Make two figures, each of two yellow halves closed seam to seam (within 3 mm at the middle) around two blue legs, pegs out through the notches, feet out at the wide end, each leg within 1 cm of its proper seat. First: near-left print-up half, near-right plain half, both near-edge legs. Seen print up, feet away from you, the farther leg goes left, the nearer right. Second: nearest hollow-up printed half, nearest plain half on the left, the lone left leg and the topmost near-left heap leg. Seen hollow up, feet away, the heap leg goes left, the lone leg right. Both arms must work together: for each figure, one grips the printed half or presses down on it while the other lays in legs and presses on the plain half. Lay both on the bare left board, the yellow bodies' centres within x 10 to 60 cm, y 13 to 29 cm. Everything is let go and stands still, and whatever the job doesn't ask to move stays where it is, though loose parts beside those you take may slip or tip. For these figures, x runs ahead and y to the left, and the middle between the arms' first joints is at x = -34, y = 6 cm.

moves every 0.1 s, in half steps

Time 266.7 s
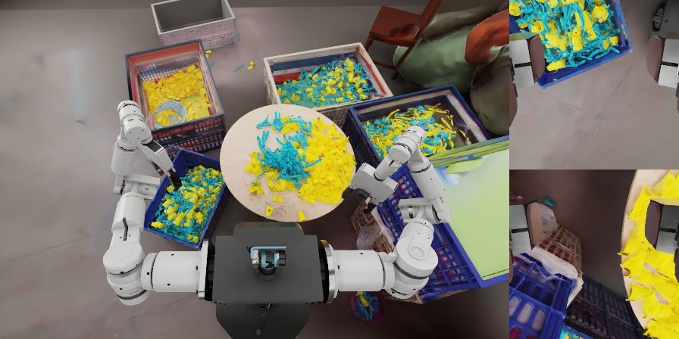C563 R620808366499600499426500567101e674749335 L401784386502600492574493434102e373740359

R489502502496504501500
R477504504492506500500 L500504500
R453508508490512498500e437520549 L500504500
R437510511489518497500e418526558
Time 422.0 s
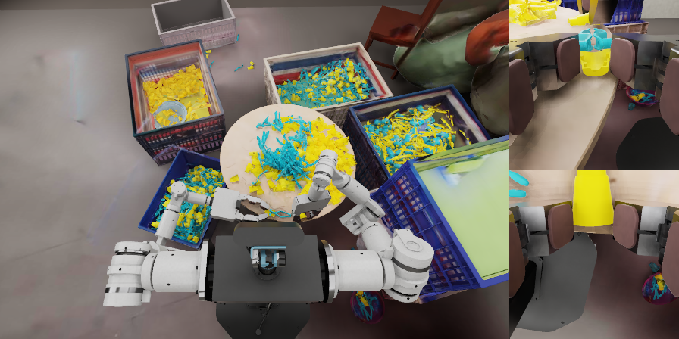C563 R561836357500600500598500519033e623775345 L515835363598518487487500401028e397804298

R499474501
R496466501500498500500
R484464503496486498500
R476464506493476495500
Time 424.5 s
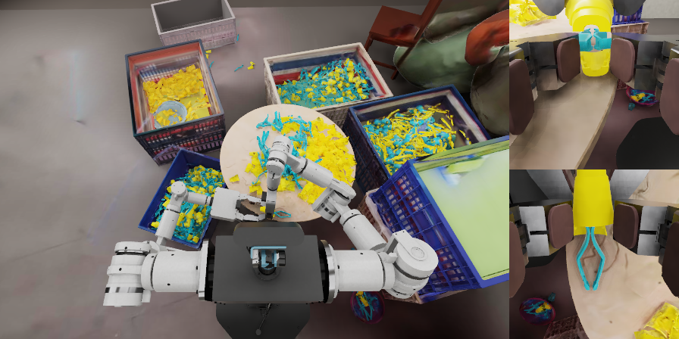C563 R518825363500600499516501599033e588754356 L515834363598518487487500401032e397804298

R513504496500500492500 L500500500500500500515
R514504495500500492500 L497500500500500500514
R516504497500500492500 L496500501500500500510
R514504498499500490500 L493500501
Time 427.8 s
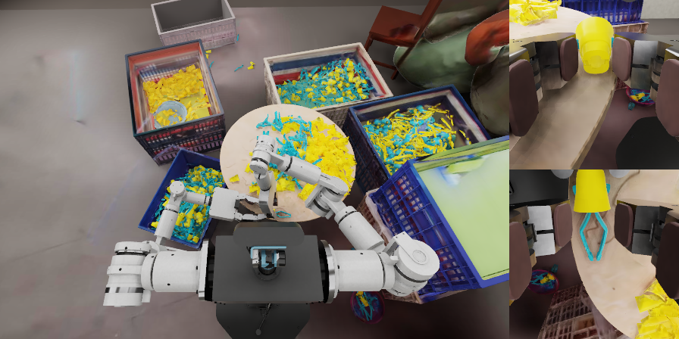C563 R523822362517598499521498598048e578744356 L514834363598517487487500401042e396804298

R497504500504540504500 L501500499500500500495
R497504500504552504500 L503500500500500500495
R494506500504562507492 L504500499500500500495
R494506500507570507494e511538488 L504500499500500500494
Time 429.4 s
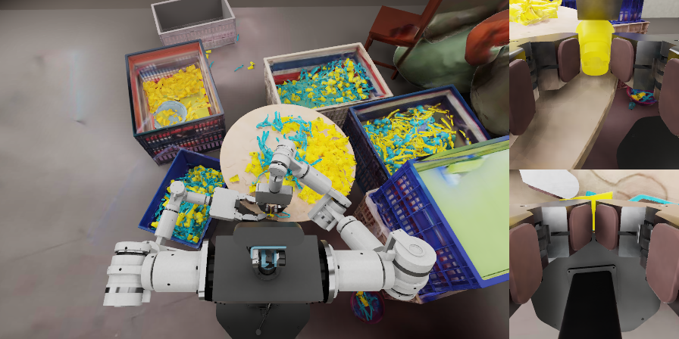C563 R519827362499600500599501487016e585763350 L514835363598518487487501401030e396804298

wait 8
R500506500
R500506500
R501506499
R500504500
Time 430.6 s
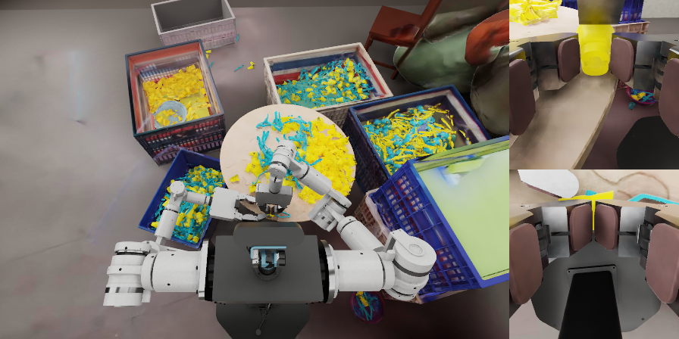C563 R519828362499600499599501487016e586763350 L514835363598518487487501401030e396804298

Re508490509
Re509488510
R503502503
R501504501
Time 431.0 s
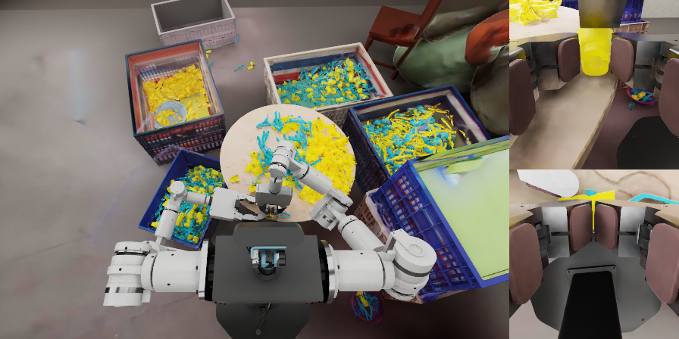C563 R519829362499600499599501487016e587762351 L514835363598518487487501401030e396804298

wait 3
R500502500
hold
R500504500
hold
Re503492506
Re503492506
R501502501
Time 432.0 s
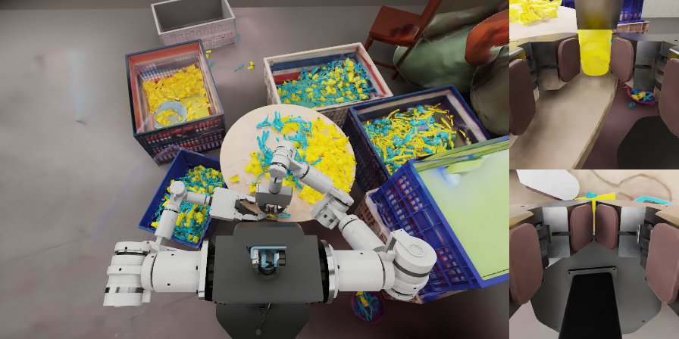C563 R519829362499600500599501487015e588762352 L514835363598518487487501401030e396804298

hold
R500502500
L500500500500500500513
R500502500 L500500500500500500513
L500500500500500500507
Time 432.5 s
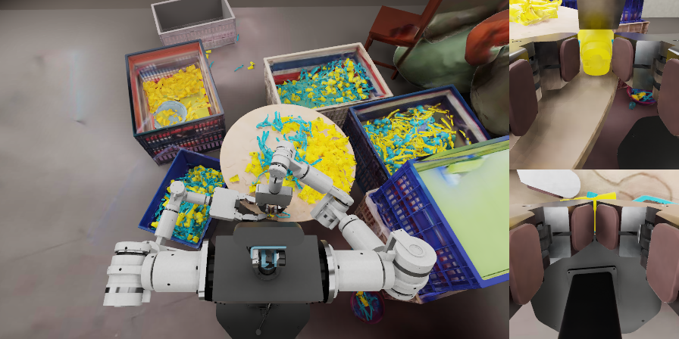C563 R519830362499600500599501487015e588762352 L514835363598518487487501401036e396804298

R500502500
hold
R500502500
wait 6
R500496500
R500490500
R506474497500502500514 L500500500500500500495
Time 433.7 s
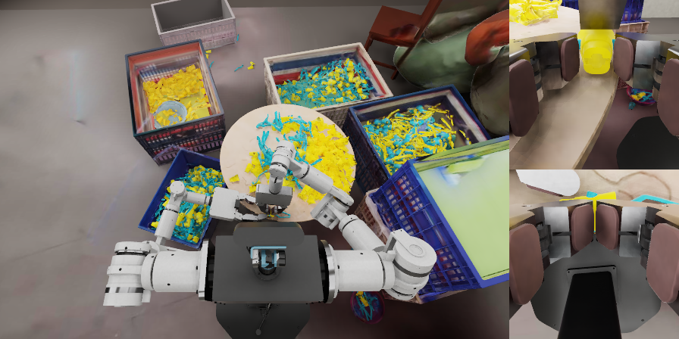C563 R520829362499600499599501486020e588762352 L514834363598518487487500401036e396804298

R511462498500502500514 L500500500501500499494
R506476500500500500505
R501494501 L500500500500500500494
hold
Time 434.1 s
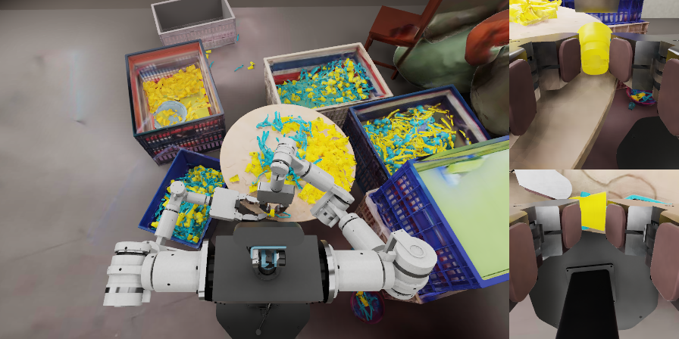C563 R521825362500600499599500486030e588760353 L514835363598518487487501401029e396804298

L500500500500500500505
hold
hold
hold
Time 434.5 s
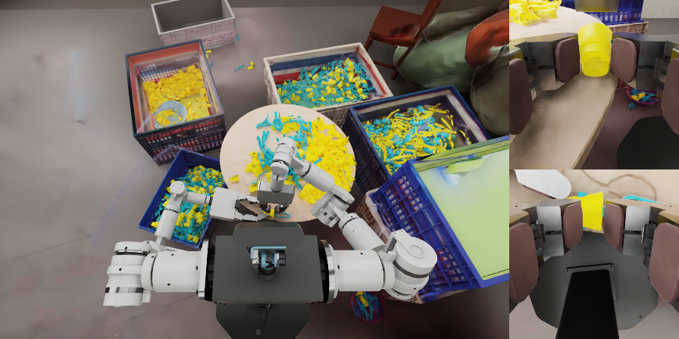C563 R521825362500600499599500486029e588760353 L514835363598518487487500401027e396804298

Re504492504
Re505492506
hold
hold
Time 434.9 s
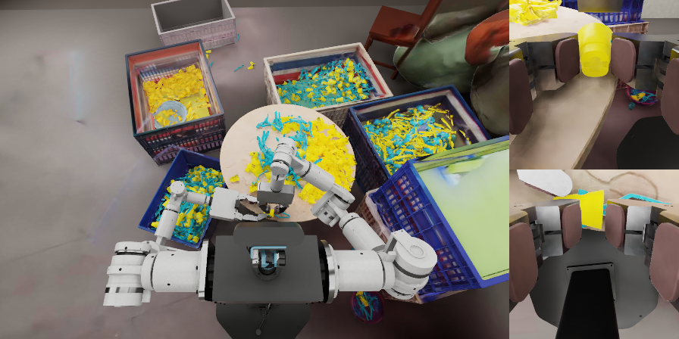C563 R521825362499600499599500486030e588759353 L514835363598518487487500401027e396804298

hold
hold
hold
hold
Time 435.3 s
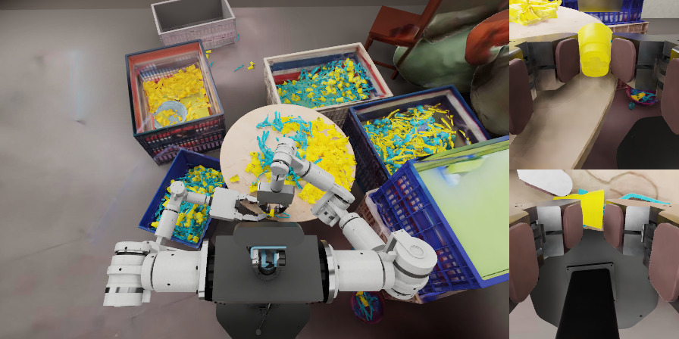C563 R521825362499600499599500486029e588759353 L514835363598518487487500401027e396804298

hold
hold
hold
hold
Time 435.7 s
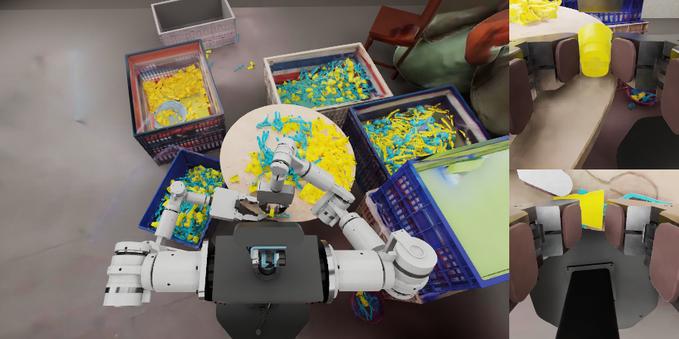C563 R521825362499600499599500486030e588759353 L514835363598518487487500401027e396804298

hold
hold
hold
hold
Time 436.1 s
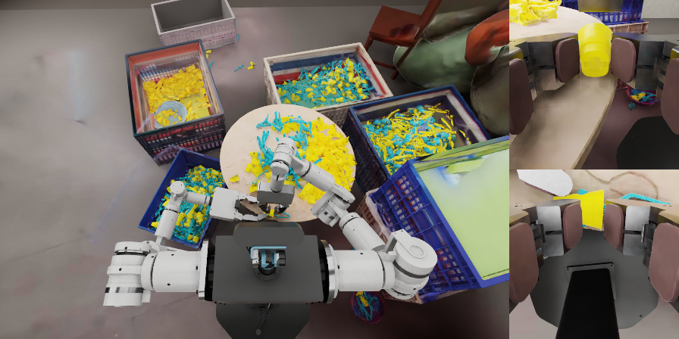C563 R521825362499600499599500486029e588759353 L514835363598518487487500401027e396804298

hold
hold
hold
hold
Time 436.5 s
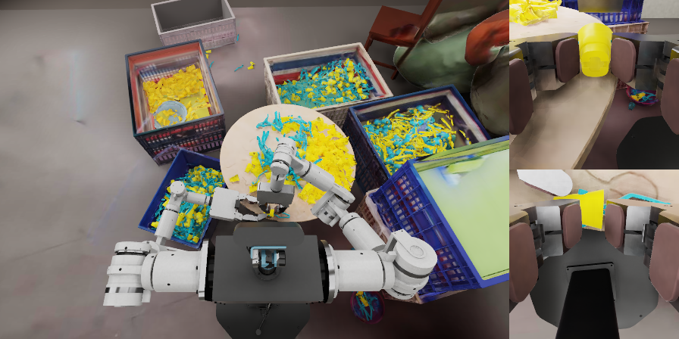C563 R521825362499600499599500486030e588759353 L514835363598518487487500401027e396804298

hold
hold
hold
hold
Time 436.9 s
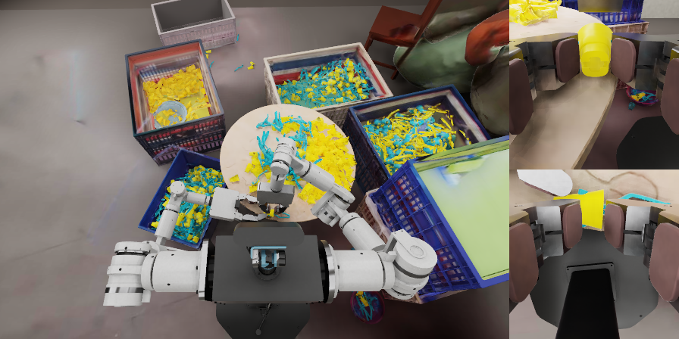C563 R521825362499600499599500486029e588759353 L514835363598518487487500401027e396804298

hold
hold
hold
hold
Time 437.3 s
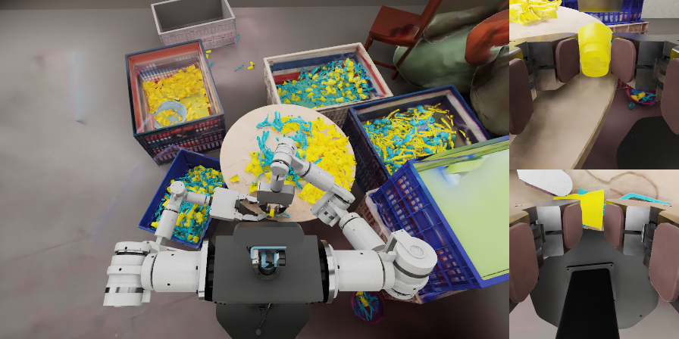C563 R521825362499600499599500486030e588759353 L514835363598518487487500401027e396804298

hold
hold
hold
hold
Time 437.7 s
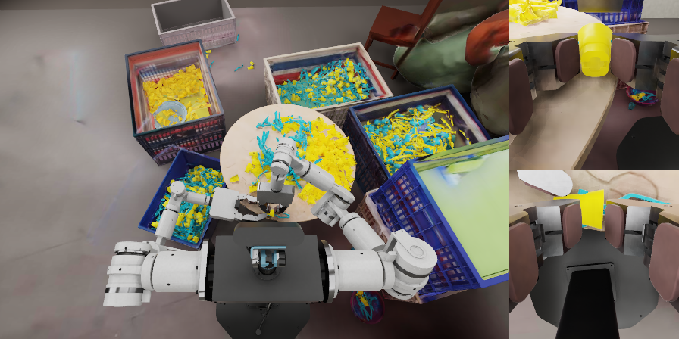C563 R521825362499600499599500486029e588759354 L514835363598518487487500401027e396804298

hold
hold
hold
hold
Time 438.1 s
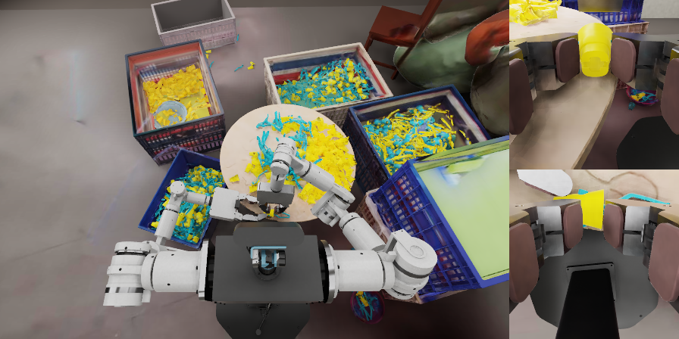C563 R521825362499600499599500486030e588759354 L514835363598518487487500401027e396804298

hold
hold
hold
hold
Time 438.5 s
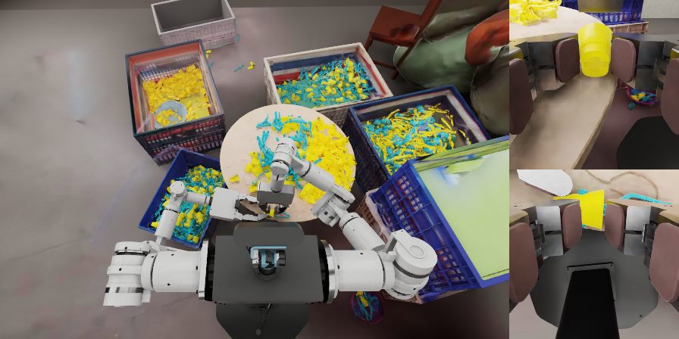C563 R521825362499600499599500486030e588759354 L514835363598518487487500401027e396804298

hold
hold
hold
hold
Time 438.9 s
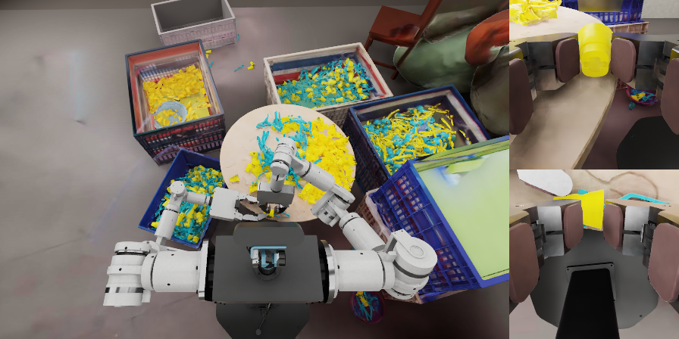C563 R521825362499600499599500486028e588759354 L514835363598518487487500401027e396804298

hold
hold
hold
hold
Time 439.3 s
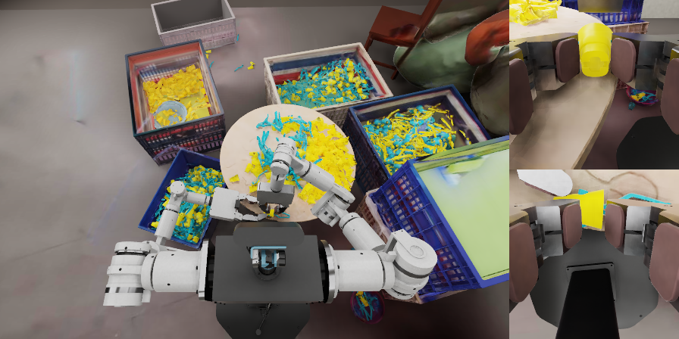C563 R521825362499600499599500486031e588759354 L514835363598518487487500401027e396804298

hold
hold
hold
hold
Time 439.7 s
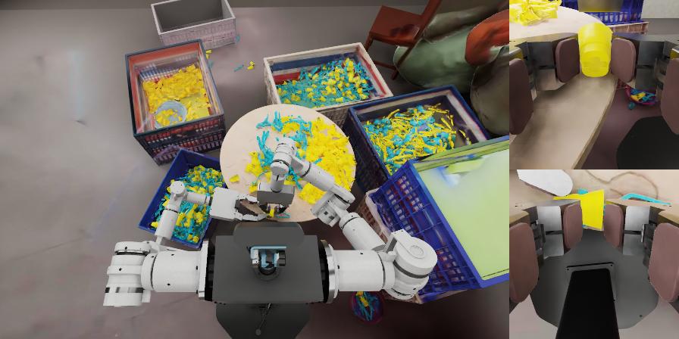C563 R521825362499600499599500486030e588759354 L514835363598518487487500401027e396804298

hold
hold
hold
hold
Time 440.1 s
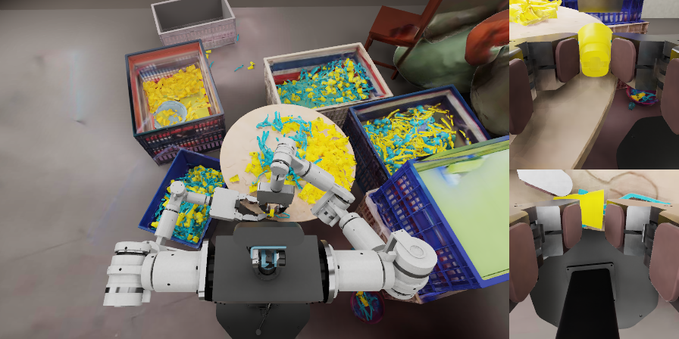C563 R521825362499600499599500486030e588759354 L514835363598518487487500401027e396804298

hold
hold
hold
hold
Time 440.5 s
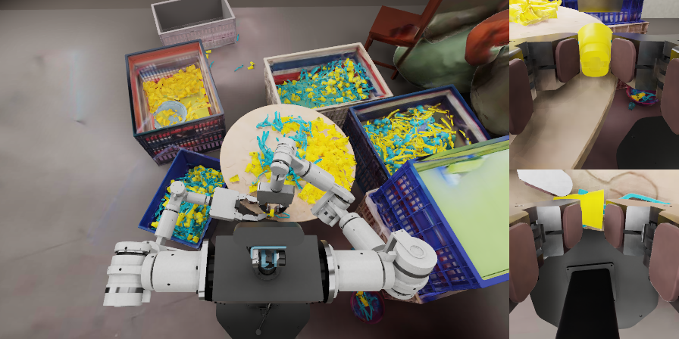C563 R521825362499600499599500486029e588759354 L514835363598518487487500401027e396804298

hold
L500500500500500500512
L500500500500500500512
hold
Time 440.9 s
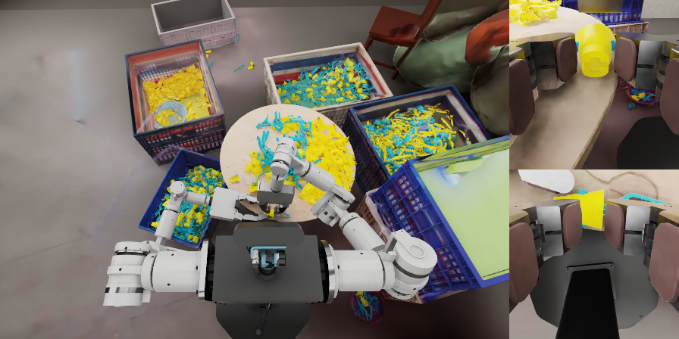C563 R521825362499600499599500486030e588759354 L514834363598518487487501401039e396804298

hold
hold
hold
hold
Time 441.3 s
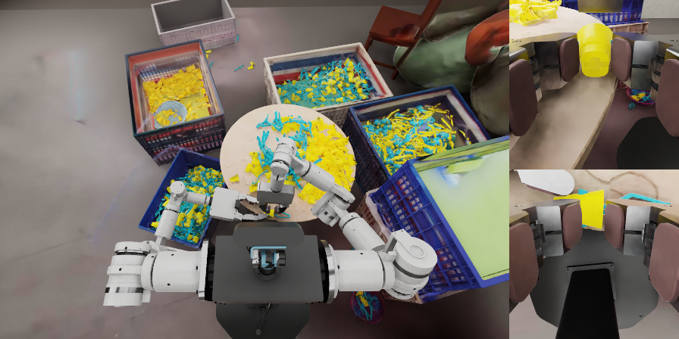C563 R521825362499600499599500486030e588759354 L514835363598518487487501401036e396804298

hold
hold
hold
hold
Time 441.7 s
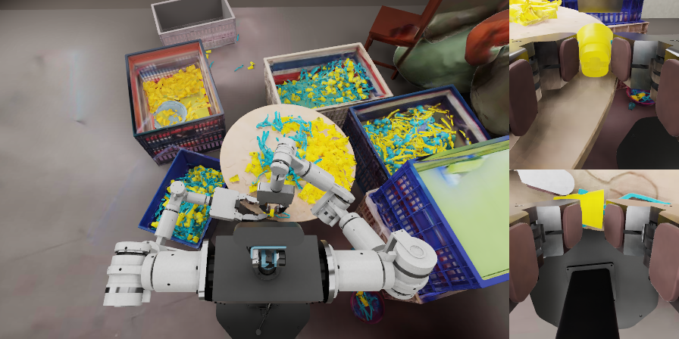C563 R521825362499600499599500486030e588759354 L514835363598518487487501401037e396804298

hold
hold
hold
hold
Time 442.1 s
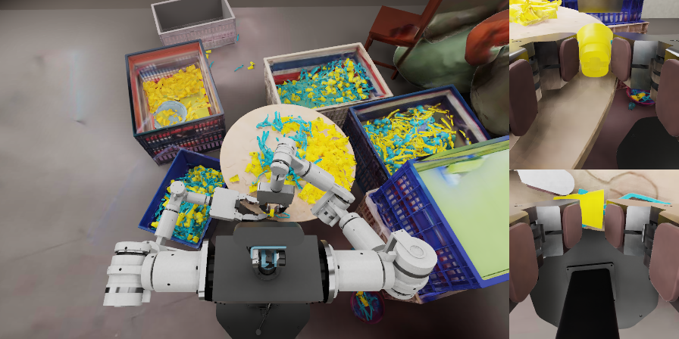C563 R521825362499600499599500486029e588759354 L514835363598518487487501401037e396804298

hold
hold
hold
hold
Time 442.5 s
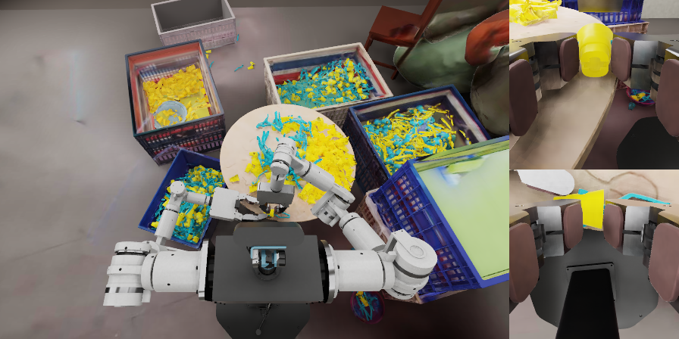C563 R521825362499600499599500486030e588759354 L514835363598518487487501401037e396804298

hold
hold
hold
hold
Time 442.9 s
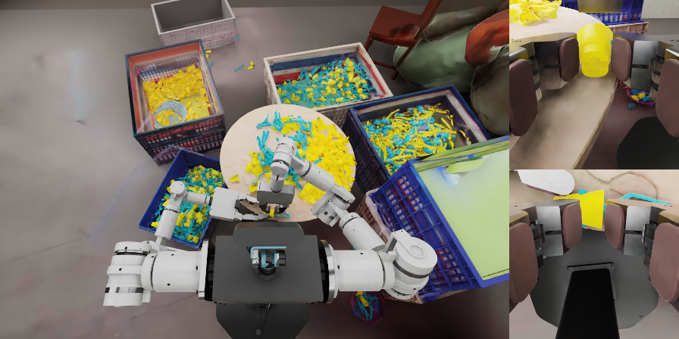C563 R521825362499600499599500486030e588759354 L514835363598518487487501401037e396804298

hold
hold
hold
hold
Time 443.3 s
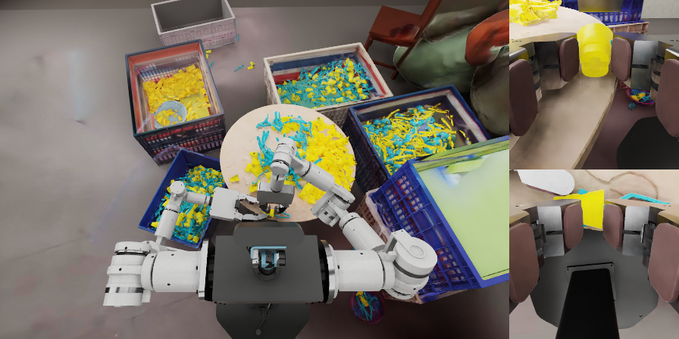C563 R521825362499600499599500486028e588759354 L514835363598518487487501401037e396804298

hold
hold
hold
hold
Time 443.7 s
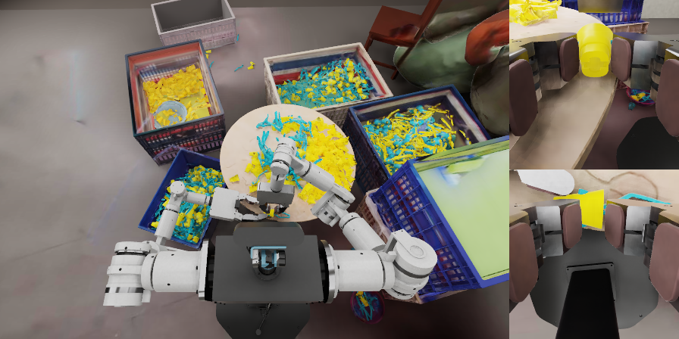C563 R521825362499600499599500486031e588759354 L514835363598518487487501401037e396804298

hold
hold
hold
hold
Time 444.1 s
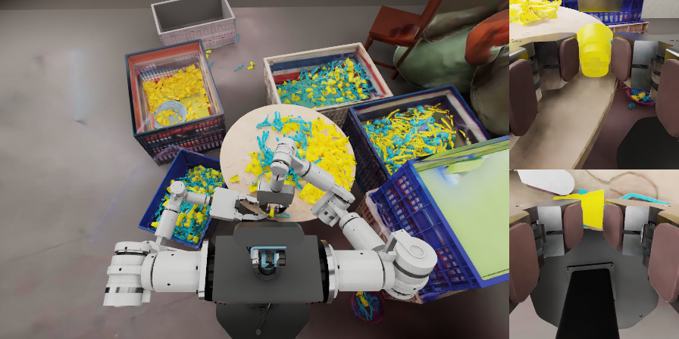C563 R521825362499600499599500486029e588759354 L514835363598518487487501401037e396804298

hold
hold
hold
hold
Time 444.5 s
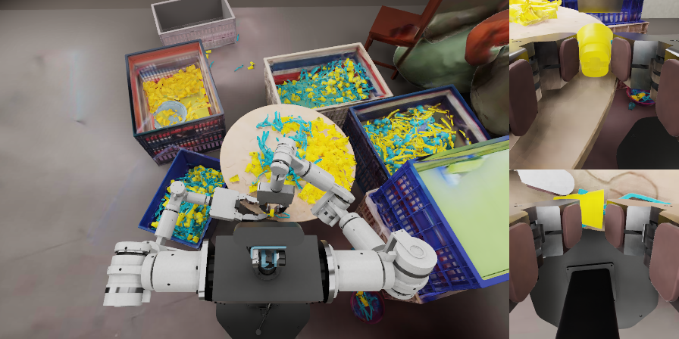C563 R521825362499600499599500486030e588759354 L514835363598518487487501401037e396804298

hold
hold
hold
L500500500500500500508
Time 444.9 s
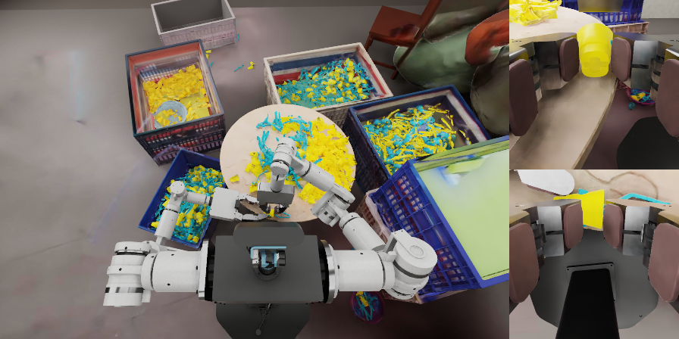C563 R521825362499600499599500486029e588759354 L514835363598518487487501401039e396804298

L500500500500500500508
hold
hold
hold
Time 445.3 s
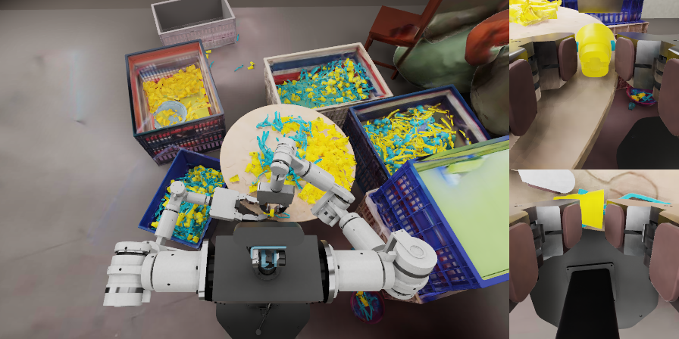C563 R521825362499600499599500486030e588759354 L514834363598518487487501401043e396804298

hold
hold
hold
hold
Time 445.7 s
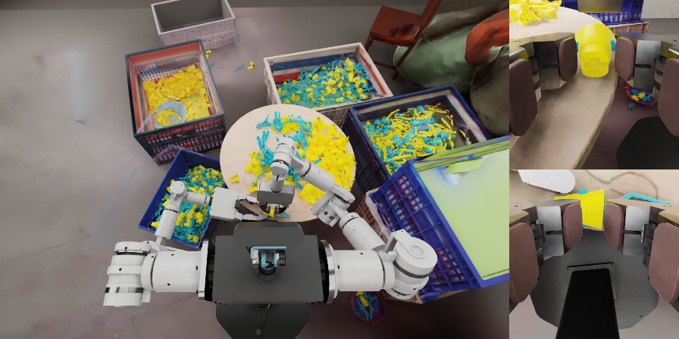C563 R521825362499600499599500486029e588759354 L514834363598518487487501401043e396804298

hold
hold
hold
hold
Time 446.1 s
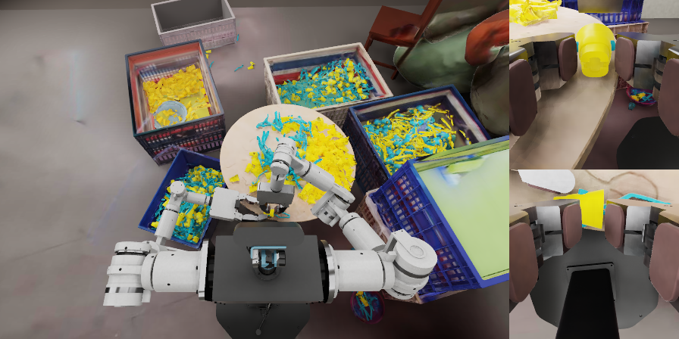C563 R521825362499600499599500486030e588759354 L514834363598518487487501401043e396804298

hold
hold
hold
hold
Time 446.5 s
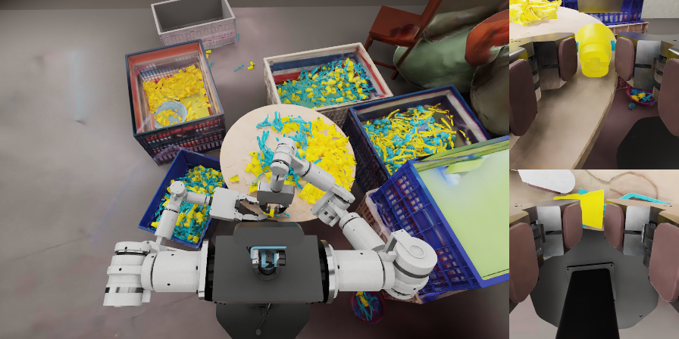C563 R521825362499600499599500486030e588759354 L514834363598518487487501401043e396804298

hold
hold
hold
hold
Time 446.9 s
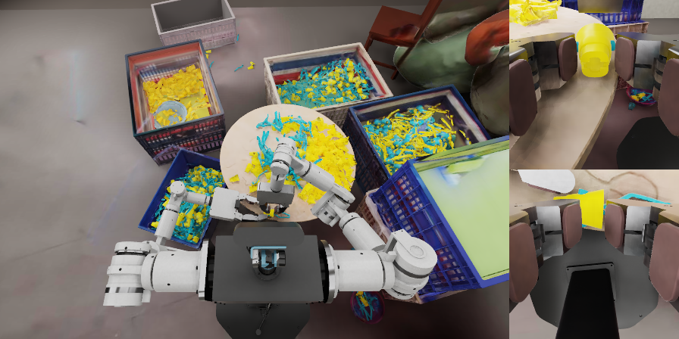C563 R521825362499600499599500486030e588759354 L514834363598518487487501401043e396804298

hold
hold
hold
hold
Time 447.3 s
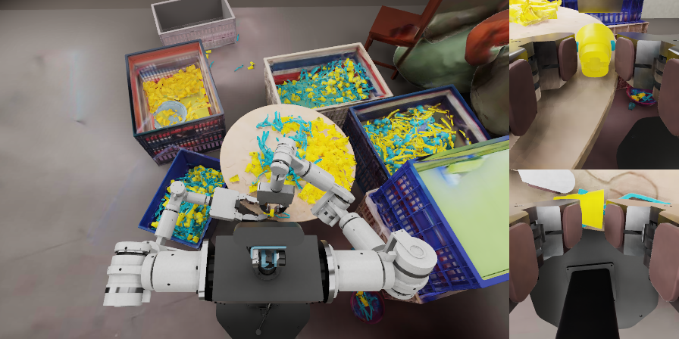C563 R521825362499600499599500486030e588759354 L514834363598518487487501401043e396804298

hold
hold
hold
hold
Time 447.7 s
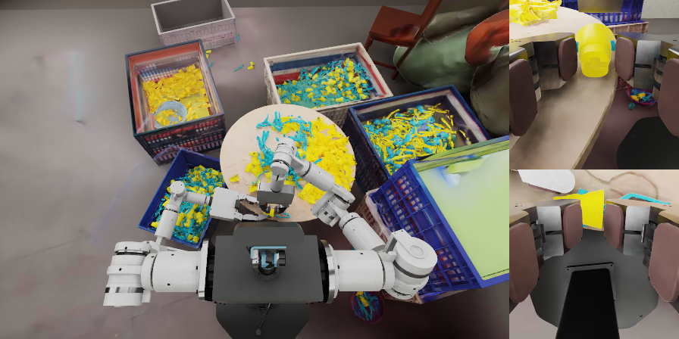C563 R521825362499600499599500486030e588759354 L514834363598518487487501401043e396804298

hold
hold
hold
hold
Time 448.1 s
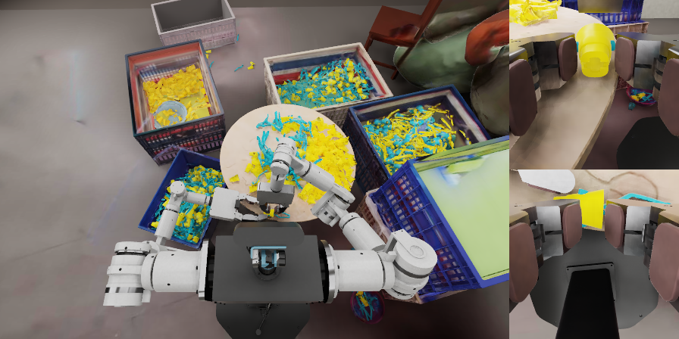C563 R521825362499600499599500486030e588759354 L514834363598518487487501401043e396804298

hold
hold
hold
hold
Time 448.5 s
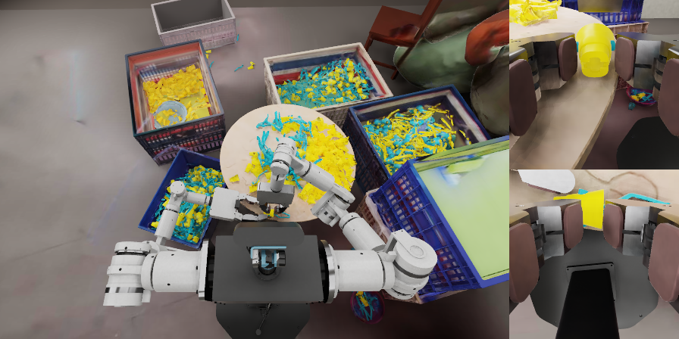C563 R521825362499600499599500486029e588759354 L514834363598518487487501401043e396804298

hold
hold
hold
hold
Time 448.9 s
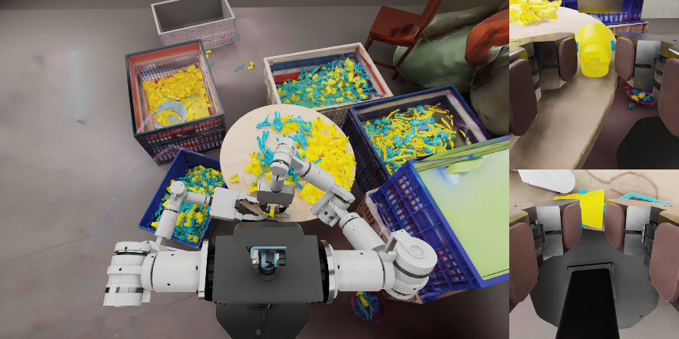C563 R521825362499600499599500486029e588759354 L514834363598518487487501401043e396804298

hold
hold
hold
hold
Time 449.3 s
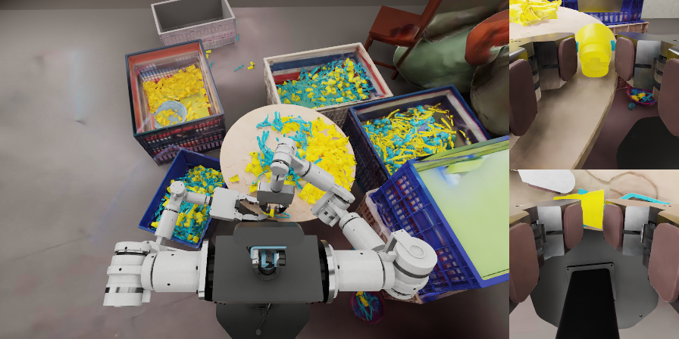C563 R521825362499600499599500486029e588759354 L514834363598518487487501401043e396804298

hold
hold
hold
hold
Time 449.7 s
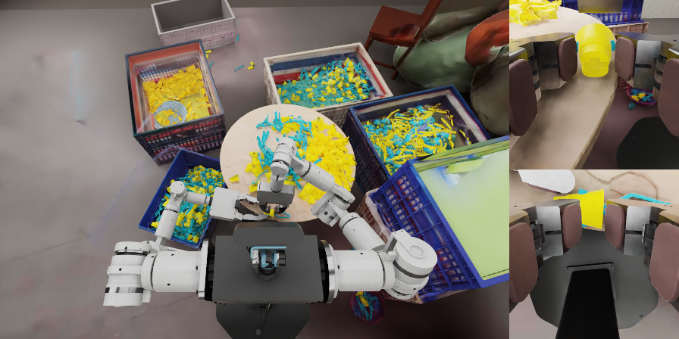C563 R521825362499600499599500486030e588759354 L514834363598518487487501401043e396804298

hold
hold
hold
hold
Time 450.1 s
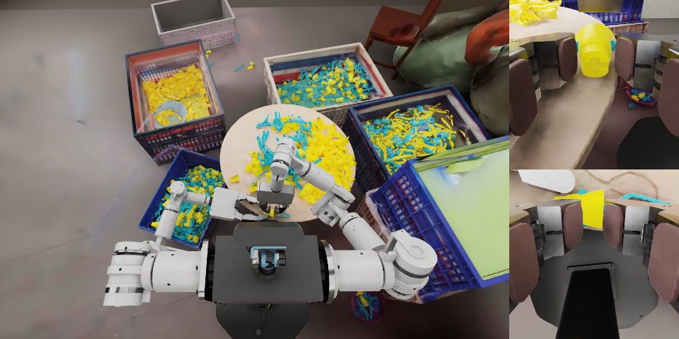C563 R521825362499600499599500486029e588759354 L514834363598518487487501401043e396804298

hold
hold
hold
hold
